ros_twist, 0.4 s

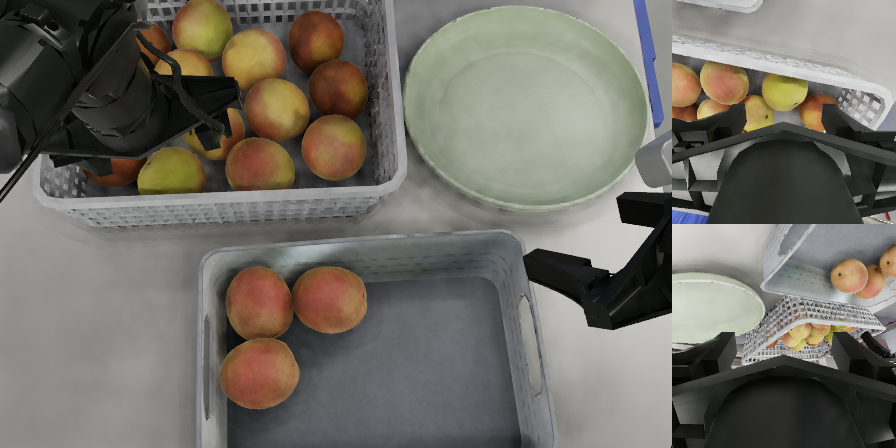R 295 -159 157, 49 57 -66, -60 77 21, 81. L 409 162 92, 26 -2 -97, -22 97 -8, 77. Camera 3 1 726, 47 2 -88, 1 -100 -2

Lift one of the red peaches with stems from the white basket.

right_twist: {linear: {x: 0.003, y: 0.004, z: 0.003}, angular: {x: 0.02, y: 0.00, z: 0.02}}
right_gripper: {position: 0.080}
left_twist: {linear: {x: 0.004, y: -0.003, z: -0.007}, angular: {x: 0.00, y: 0.01, z: 0.00}}
left_gripper: {position: 0.077}
